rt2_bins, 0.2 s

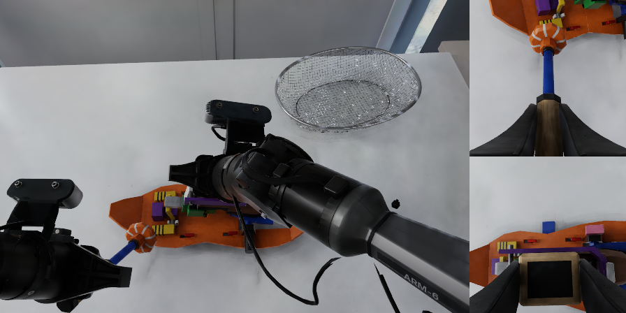R 377 3 151, 50 23 -84, 3 -97 -25, 48. L 236 160 172, 25 -25 -94, -19 -96 21, 20. Camera 83 -6 643, 56 -2 -83, -3 -100 0

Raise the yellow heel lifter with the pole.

0 128 129 128 127 129 128 245 127 128 129 128 128 128 255
